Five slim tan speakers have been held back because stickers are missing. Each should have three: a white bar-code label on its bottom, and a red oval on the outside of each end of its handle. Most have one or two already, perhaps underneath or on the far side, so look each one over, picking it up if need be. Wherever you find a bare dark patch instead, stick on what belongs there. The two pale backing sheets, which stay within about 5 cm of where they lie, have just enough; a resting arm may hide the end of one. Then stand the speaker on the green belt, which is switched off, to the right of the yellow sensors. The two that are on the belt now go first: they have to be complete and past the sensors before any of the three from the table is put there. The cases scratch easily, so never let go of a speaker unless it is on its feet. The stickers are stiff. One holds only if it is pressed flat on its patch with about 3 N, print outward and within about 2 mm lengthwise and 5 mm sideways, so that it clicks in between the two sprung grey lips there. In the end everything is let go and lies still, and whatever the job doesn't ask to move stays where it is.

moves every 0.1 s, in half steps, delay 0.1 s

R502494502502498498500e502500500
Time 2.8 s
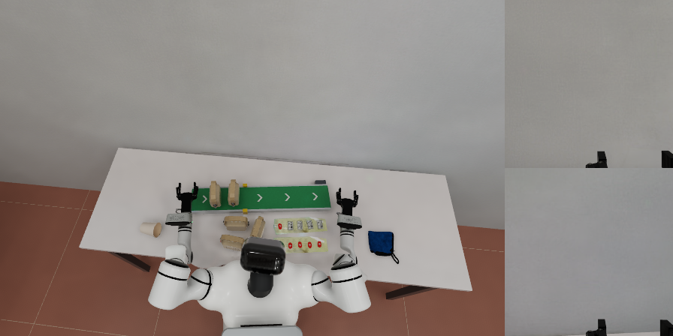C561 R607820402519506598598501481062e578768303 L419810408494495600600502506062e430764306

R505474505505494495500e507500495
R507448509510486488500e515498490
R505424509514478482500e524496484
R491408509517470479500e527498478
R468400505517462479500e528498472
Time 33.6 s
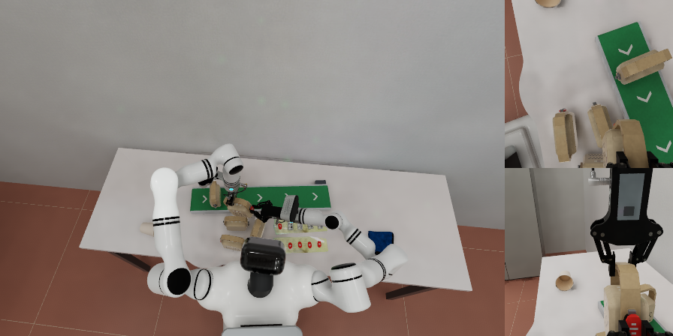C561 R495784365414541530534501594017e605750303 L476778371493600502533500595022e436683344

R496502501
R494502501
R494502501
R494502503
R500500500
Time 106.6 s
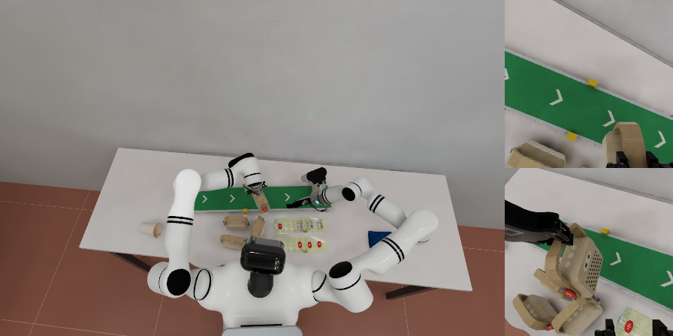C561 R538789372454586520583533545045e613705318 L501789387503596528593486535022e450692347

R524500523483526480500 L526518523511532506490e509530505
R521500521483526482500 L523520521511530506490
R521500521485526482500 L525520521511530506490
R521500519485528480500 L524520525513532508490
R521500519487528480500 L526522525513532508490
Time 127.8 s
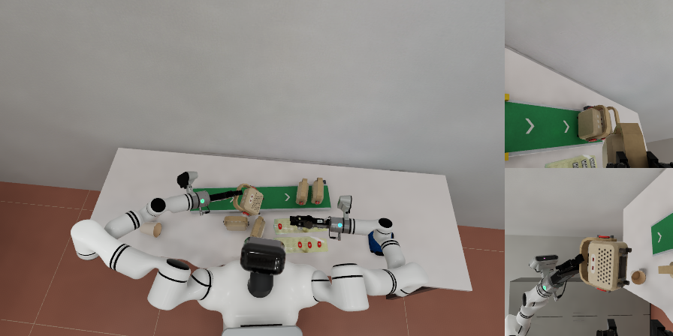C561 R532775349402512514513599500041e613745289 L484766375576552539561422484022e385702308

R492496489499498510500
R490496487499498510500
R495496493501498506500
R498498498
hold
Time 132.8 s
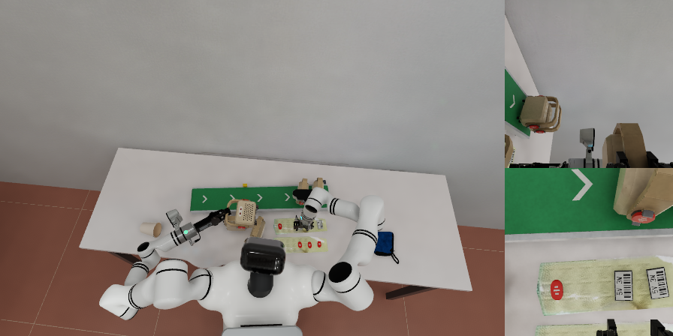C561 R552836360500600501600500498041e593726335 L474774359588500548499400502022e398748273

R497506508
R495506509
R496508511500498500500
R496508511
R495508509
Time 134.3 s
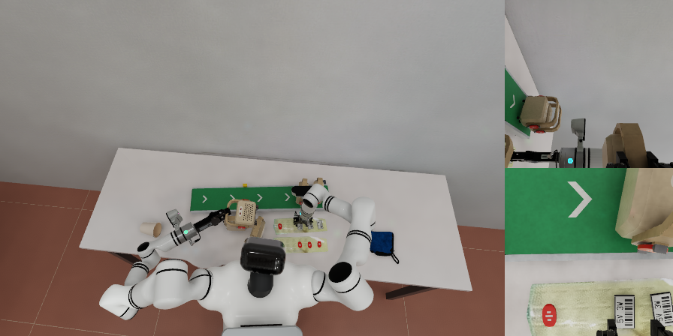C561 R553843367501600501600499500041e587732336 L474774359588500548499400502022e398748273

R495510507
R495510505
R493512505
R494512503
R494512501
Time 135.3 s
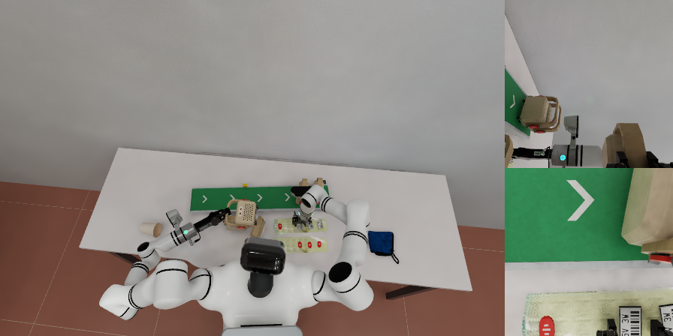C561 R552848369501600501600499500041e584736336 L474774359588500548499400502022e398748273

R500508498
R500508500
R500508500
R498506500
R498506500
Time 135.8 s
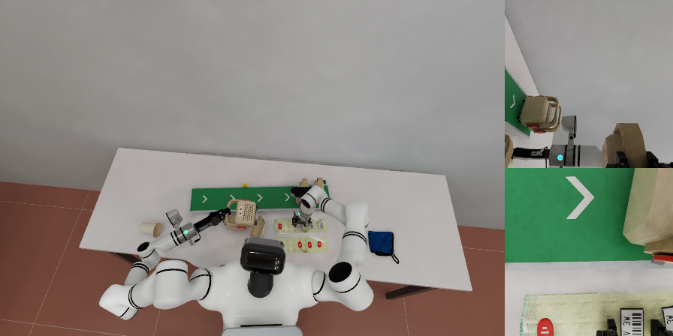C561 R552850369501600501600499500041e583737336 L474774359588500548499400502022e398748273

R500508498
R500500500
hold
R500498500
hold
R500500500500500500487
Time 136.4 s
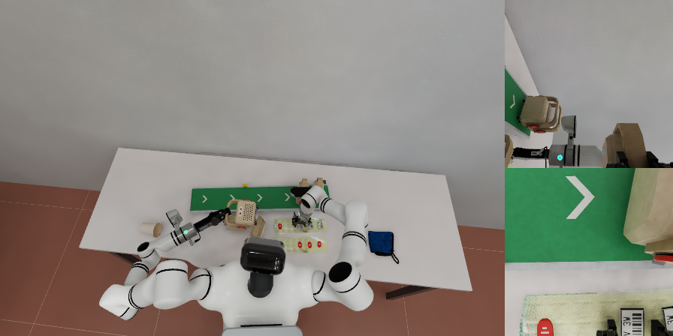C561 R552850369501600500600499500041e583737336 L474774359588500548499400502022e398748273

R500500500500500500487
R500500500500500500491
hold
hold
hold
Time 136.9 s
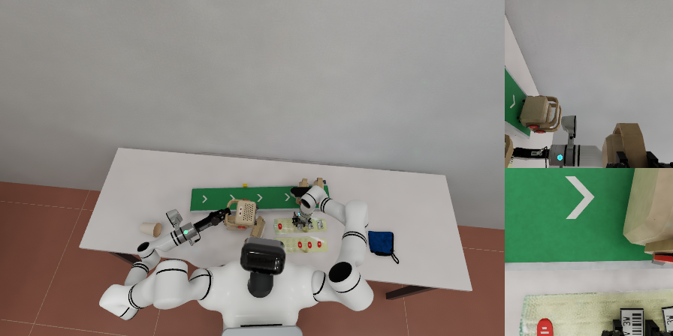C561 R552850369501600500600499500029e583737336 L474774359588500548499400502022e398748273

hold
R500502500
R500504500
R500504500
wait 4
R500504498
R500502498500500500489
R500502498500500500489
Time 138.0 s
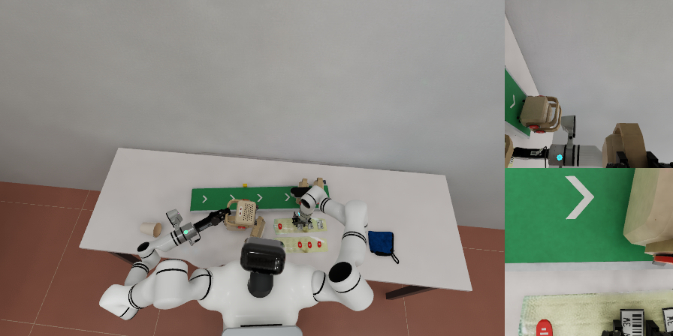C561 R552850369501600501600499500028e583737336 L474774359588500548499400502022e398748273

R500502498500500500492
R502502498500500500493
R502502498500500500493
R502502498500500500493
R502486498
R502470498
R496444499502500512490
R486424498504502526490
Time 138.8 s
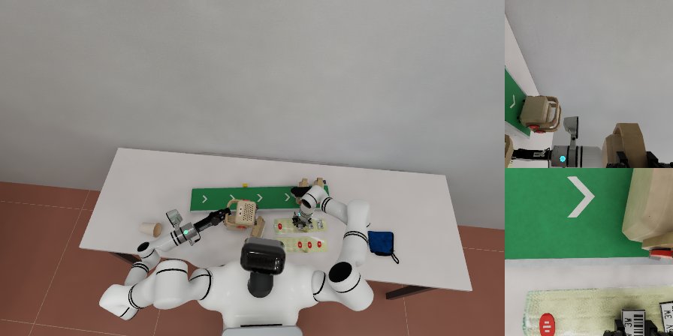C561 R551846368499600501600501500025e587735335 L474774359588500548499400502022e398748273

R491422493505504534490
R495426493503506536504
R492428489503506536500
R490428489504506538490
R488430486502506538490
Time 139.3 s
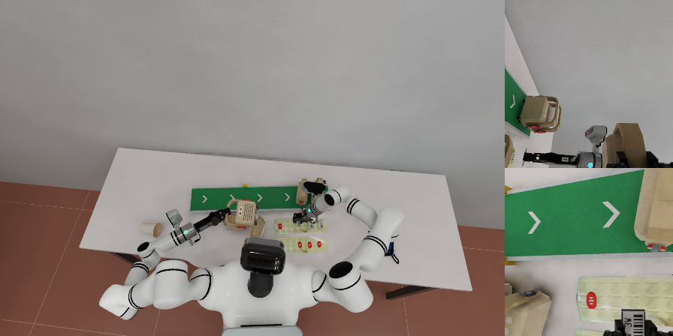C561 R546827366468595504595532500025e605728325 L474774359588500548499400502022e398748273

R488434484502508538504
R479436481502506538500
R478440475500506538490
R472440474500504538490
R470442472500504538504
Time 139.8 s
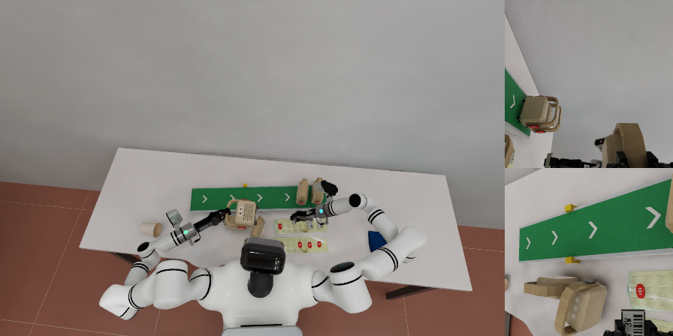C561 R540810363437577508578563499025e614730310 L474774359588500548499400502022e398748273

R463442471500504538500
R461444469498504541490
R457446468500502540490
R455448468500502540504
R453446468500502540500
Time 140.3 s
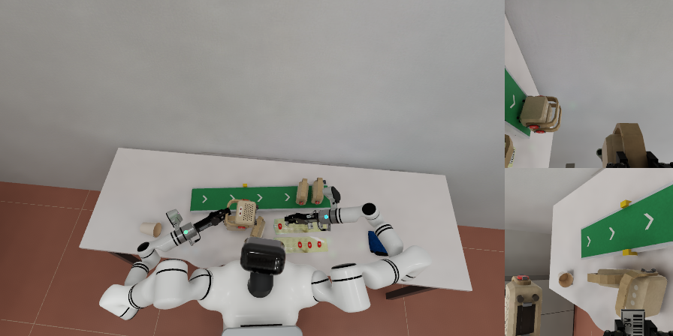C561 R529794355413548511548587499025e615739297 L474774359588500548499400502022e398748273

R453446468500502540490
R453446468500502540490
R453444470498502543504
R456446472500502540500
R456448474502500538490
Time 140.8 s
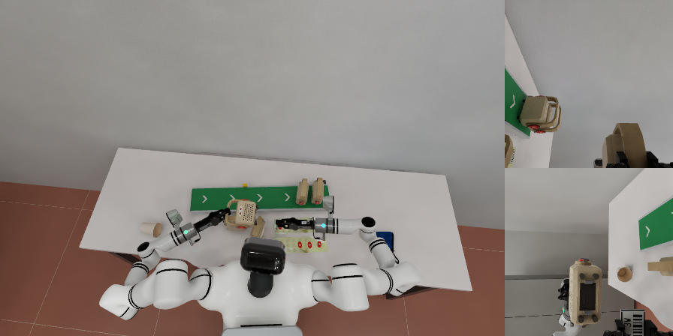C561 R518782348402519512519598499025e610749289 L474774359588500548499400502022e398748273

R467460481500500528490
R478472487499500520504
R491486493499500510500
R497494496500500502490
hold
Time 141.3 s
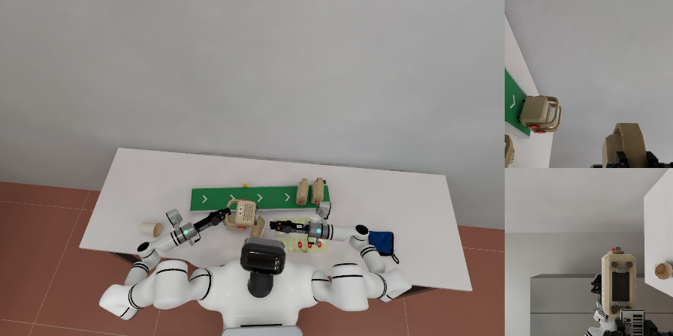C561 R512775344401501512501600499025e604755286 L474774359588500548499400502022e398748273

R500498500500500500504
hold
R500500502500500500490
R497500507
R494500511500500500504
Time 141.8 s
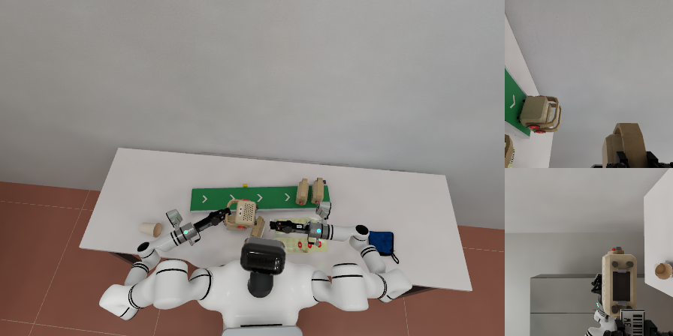C561 R512775344401501512501600499025e605755286 L474774359588500548499400502022e398748273

R494500511
R494500511500498500490
R494500513
R494498511500498500504
R491498509
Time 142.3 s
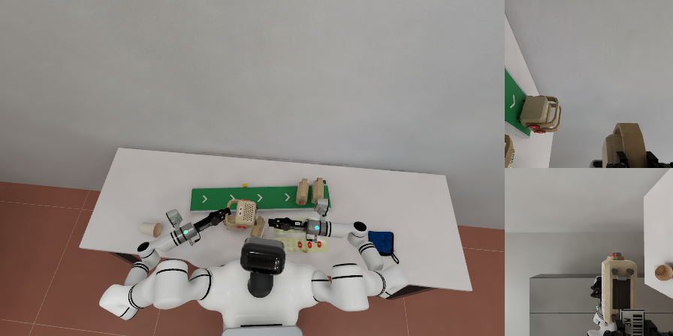C561 R511775347401501511501600499025e604756290 L474774359588500548499400502022e398748273

R492498511498500502490
R494498511
R492498511500498500504
R490498512
R492498511500500500490
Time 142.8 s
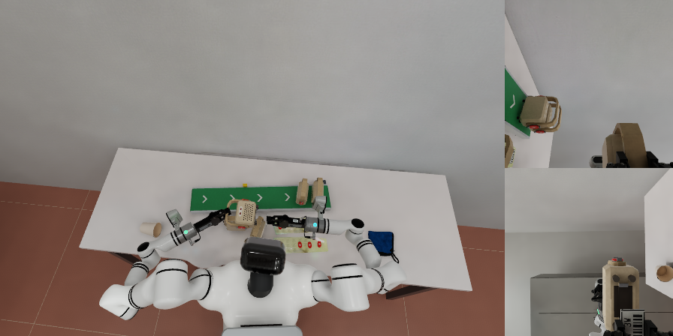C561 R509774350401501510501600499025e603756293 L474774359588500548499400502022e398748273

R491500509
R492500511498498500504
R491500509
R489498508500498502490
R487498508
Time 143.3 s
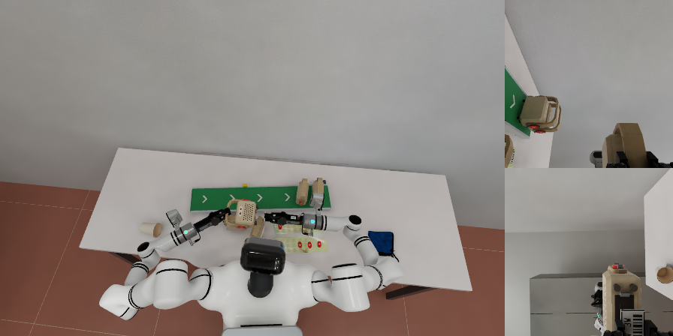C561 R507775352401501510501600498025e601757296 L474774359588500548499400502022e398748273

R489498506500500500504
R488500504
R486500504500500500490
R486500504
R488500502500500500504
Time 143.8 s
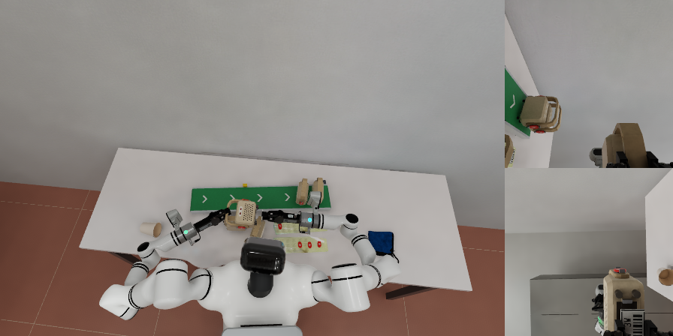C561 R504774354401501510500600498025e600757297 L474774359588500548499400502022e398748273

R488500500
R488498500500498500490
R490500499
R492500499500500500504
R492502499
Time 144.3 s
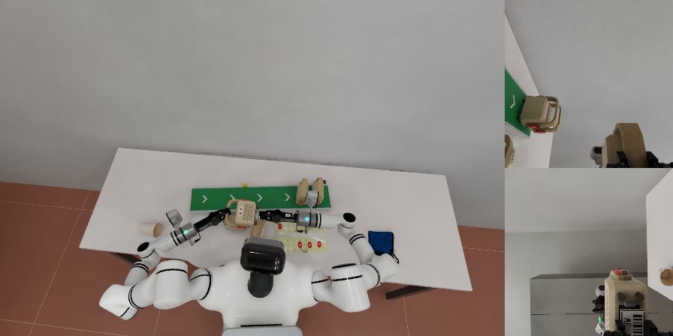C561 R502774355400501510501600498025e599758298 L474774359588500548499400502022e398748273

R492500499500500502490
R494500499
R494500499500498500504
R494498499
R494500499500500500490
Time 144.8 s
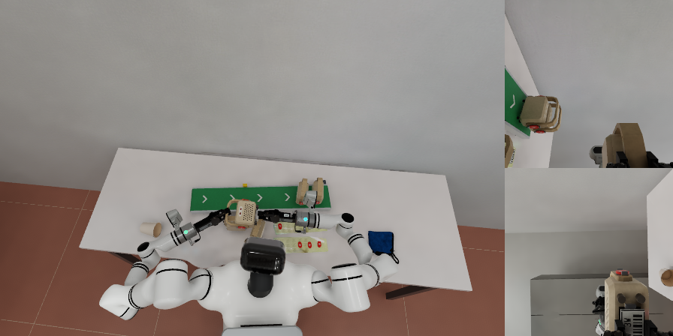C561 R501774355400500510500600498025e598758298 L474774359588500548499400502022e398748273

R494502499
R493500497500500500504
R494500499
R494500499500498500490
R492500499
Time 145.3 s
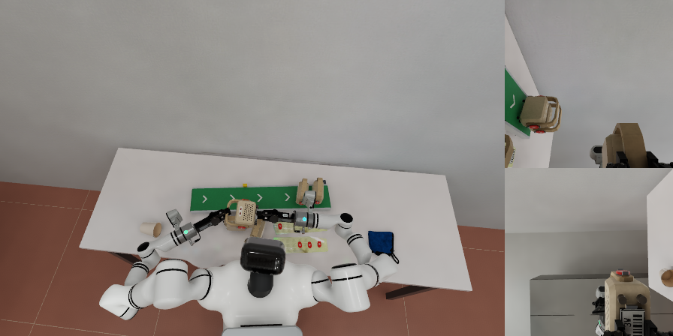C561 R500774355401500510500600498025e598759298 L474774359588500548499400502022e398748273

R492500499500500500504
R494500499
R494500499500500500490
R494500499
R492498497500500500504
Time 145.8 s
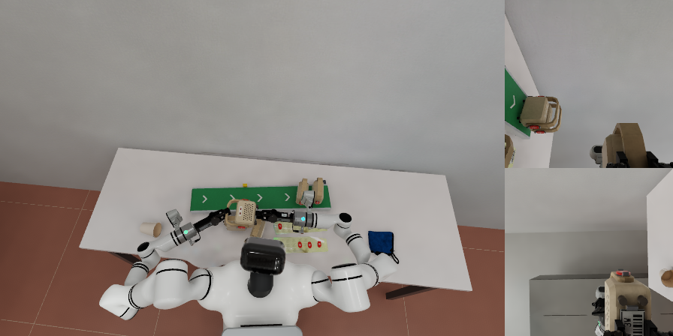C561 R499775355401501510500600498025e598759298 L474774359587500549499400502022e398748273

R500500500
R500500500500500500490
hold
R498498500500500500504
hold
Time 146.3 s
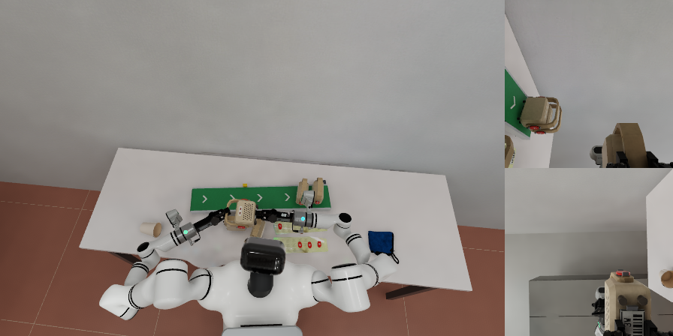C561 R498775355401501511501600498025e598759298 L474774360587500549499400502022e398748273

R498500500500500500490
hold
R498500500500500500504
hold
R498500500500500500490
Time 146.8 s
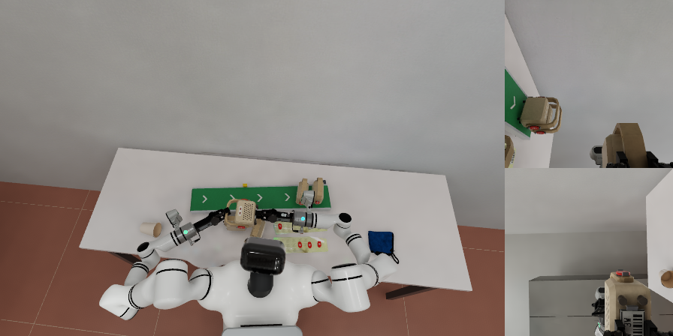C561 R498775355401501511501600498025e598759298 L474774360587500549499400502022e398748273

hold
R498498500500500500504
R498498500500500500514
R498500498500500500511
R500500498500500500507
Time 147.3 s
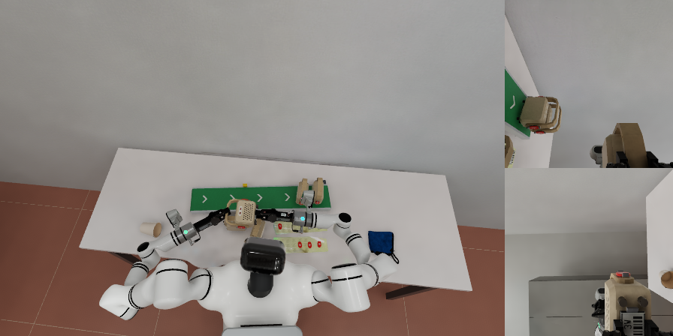C561 R498775356401501511501600498031e598759298 L474774360587500549499400502022e398748273

hold
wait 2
R508498497
R518498495
R536498485
R547502479 L497500505
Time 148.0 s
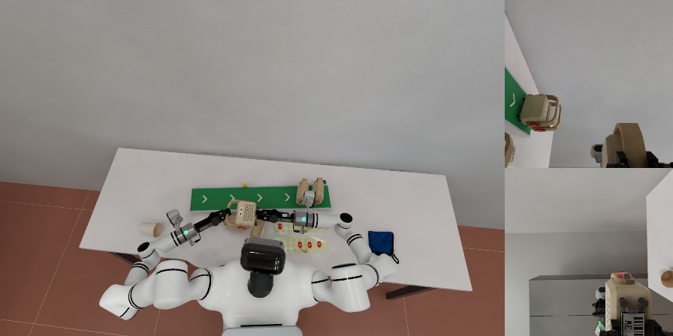C561 R500774354401501511501600498034e599758297 L475774359588500548499400502022e398748273

R540502480 L497500505
R529500480 L497500505
R525498476 L496500503
R523498478
R518498483
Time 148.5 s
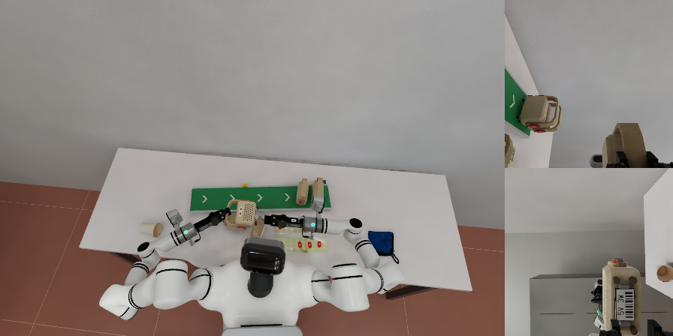C561 R508774349401501511501600498034e602757292 L474774359588500548499400502022e398748273

R514500486
R512500488
R513498490
R512498488
R512498488
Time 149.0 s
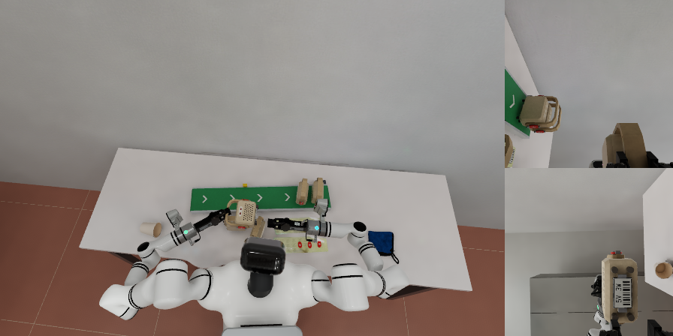C561 R511774346401501511501600498034e604756289 L474774359588500548499400501022e398748273

R509498493
R506498497
hold
hold
hold
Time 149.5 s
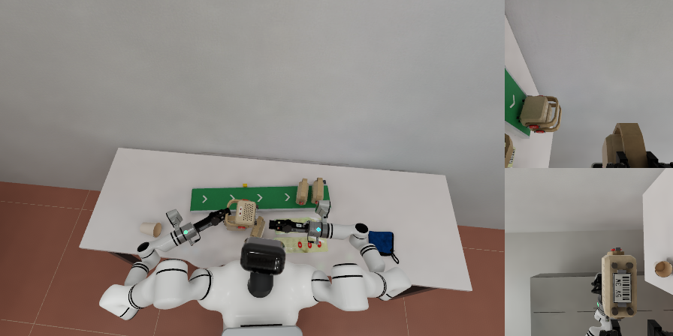C561 R512774345401501511501600498034e604755287 L474774359588500548499400502022e397748273

hold
R502500500 L505502505499498504490
R504500499 L510502513497498510490
R506500501 L519504519491500522490
R508502503 L520508527487500532490
R510502503 L517506532485502537490
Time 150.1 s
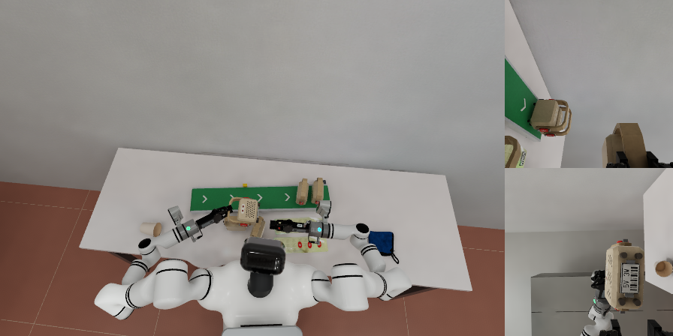C561 R513774345401501511501600498034e605755287 L477775364586515549512401509022e393741278

R512500502 L513510534483504537490
R514500502502500498500 L512512539483508537490
R514502502 L510512543485512537490
R516502502 L509514551489514536490
R519502503500502498500 L512516557489516536490
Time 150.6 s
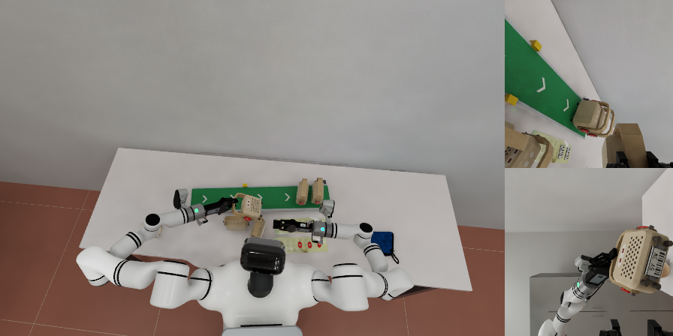C561 R516774345401502511502600499034e606754287 L480779371580545540537411525022e385722298

R521500505 L517518564491518536490
R525500502499500496500 L526514569495522535490
R527502502 L542510565499524533490
R529500504501502496500 L555508559500526530490
R519502503 L545502534501518518490
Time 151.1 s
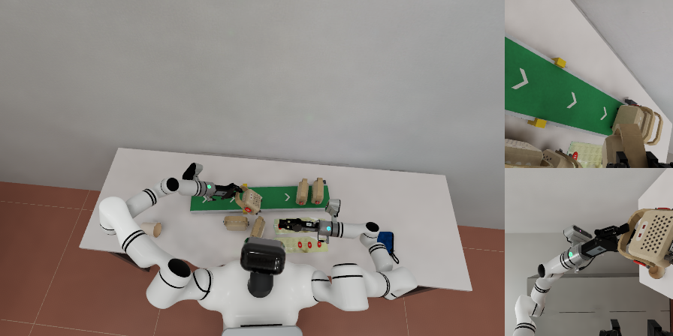C561 R522774346401504512504600499034e608752287 L484787386567571522566430526022e398704328

R518500501 L552500527505518518490
R520500501 L557510528508520525490
R515502504 L552498523509516517490
R512502502500500498500 L554494510512518516490
R516500502 L552504509518520524490
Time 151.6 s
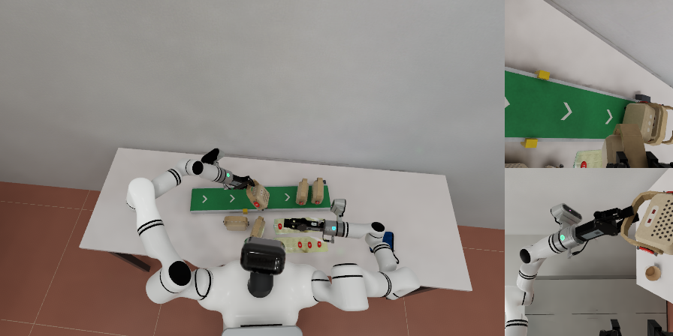C561 R526774346401505513505600499034e609751287 L495788392556581517580442514022e416699341

R517500504499500496500 L567492504526522525490
R512500502 L562490497528520524490e565464515
R510500501 L558496498531520522490e564470511
R508500501 L557504502533520521490
R507500503 L559512503532520524490
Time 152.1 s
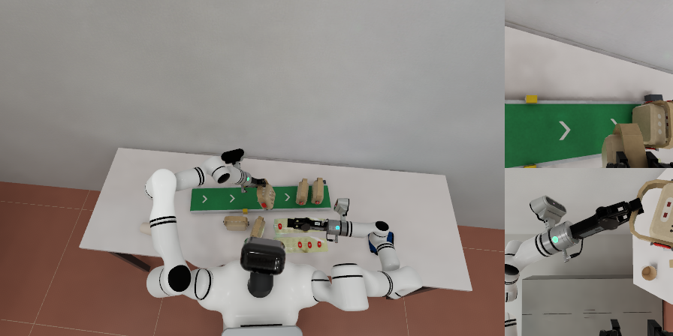C561 R530774346401507512507600499035e610749287 L507789393540587528591460493022e433691345

R504500501 L574506511535520521490
L575518513536518523490
L568528512534516525490
L567536516526514525490
L565542517522512525490
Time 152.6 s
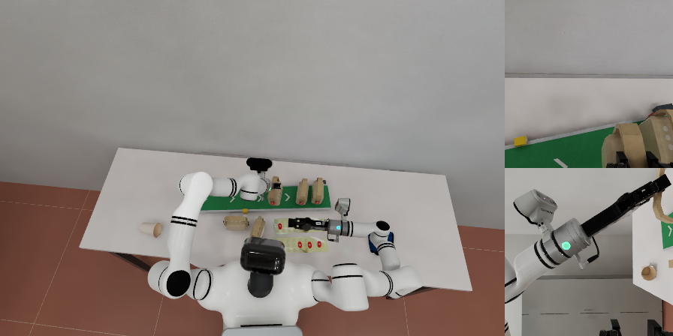C561 R530774347401507512507600499035e610749288 L523794398526583550595486474022e458693345

L552540511515506518490e571570486
L541546502508508511490e539574492
L521550507503502506490
L513544508501500506490
L519534503
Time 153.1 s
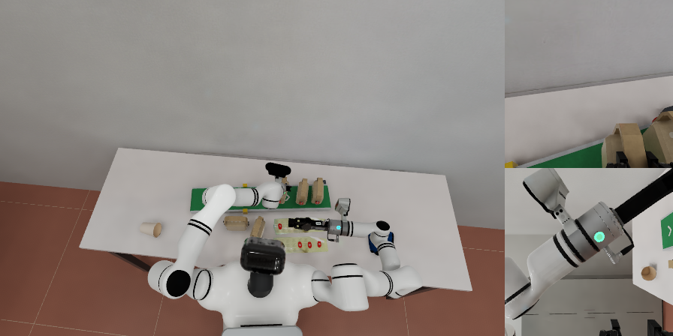C561 R530774347401507512507600499035e610749288 L531804402519581555596498471022e471707343

L516526502e503548493
L510520501e495546497
L501520504
L501516506
L508514503
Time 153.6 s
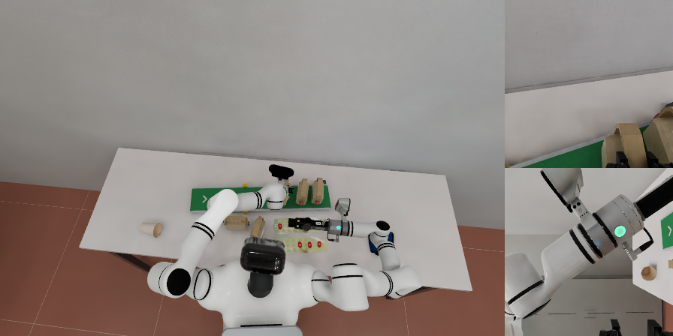C561 R530774347401507512507600499035e610749288 L533809402518582555596498471022e472715341

L508514503e501530494
L508514503e501530492
L501514504
L500506502
hold
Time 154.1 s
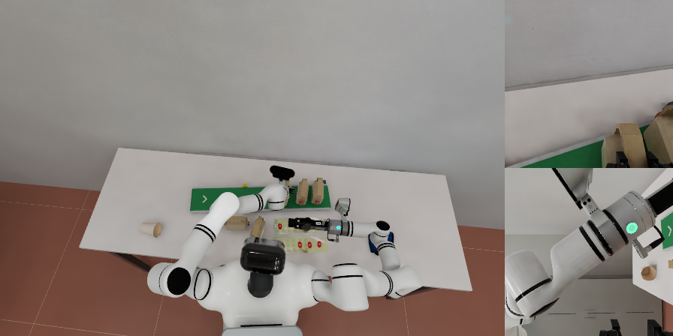C561 R530774347401507512507600499035e610749288 L534812403519582554596498471022e473720340

hold
hold
hold
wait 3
L502504500
L500508500
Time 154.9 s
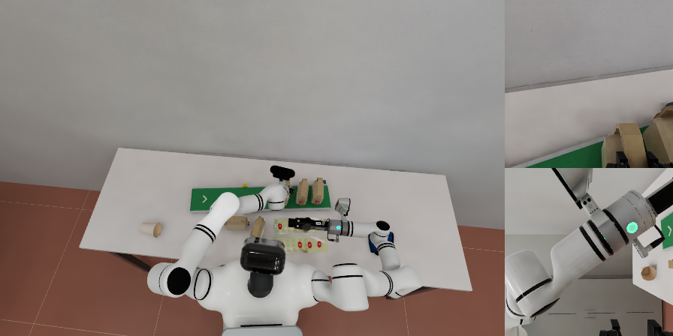C561 R530774347401507512507600499035e610749288 L535812403519582555595498470022e473720340

L500510498
L498508500
L500508500
L498508502
L498508500
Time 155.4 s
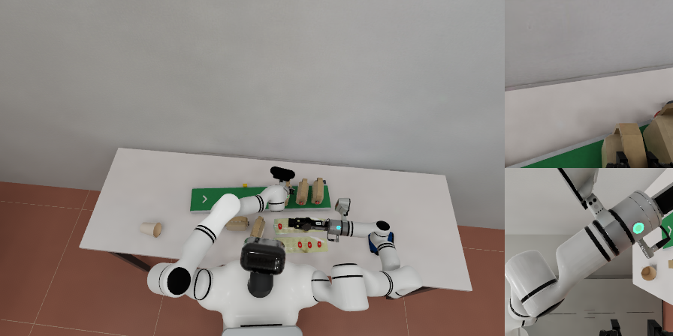C561 R530774347401507512507600499035e610749288 L535814403519581555595498470022e474722339

L498510498
L500500500
L500500500
hold
hold
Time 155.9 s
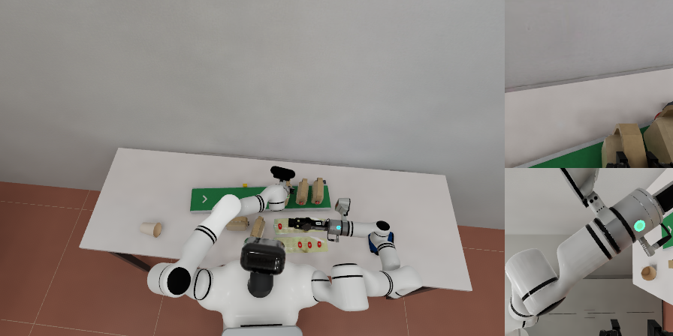C561 R530774347401507512507600499035e610749288 L535814404519581555595498470022e475722338

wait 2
L500502498
L500504498
L500504498502500500521
L500504498502500500521
L500502498500502500518
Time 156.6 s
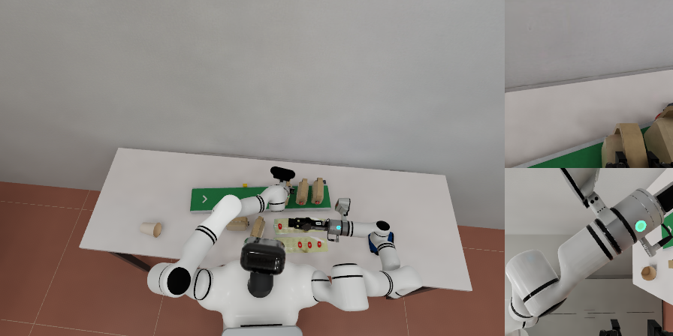C561 R530774347401507512507600499035e610749288 L535814403519581556595498470038e475722338

hold
hold
hold
hold
L497488492
L494474485
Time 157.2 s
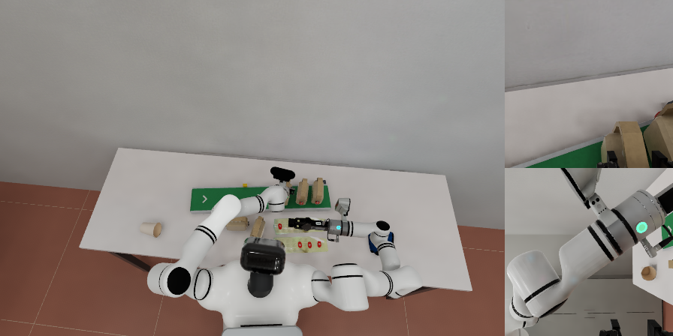C561 R530774347401507512507600499035e610749288 L535814402520581555595497470041e472720340

L474454472501506504505
L458438462499512508505
L437456473498520512500e420462534
L427482486496524513500e413482527
L441500495495516509500
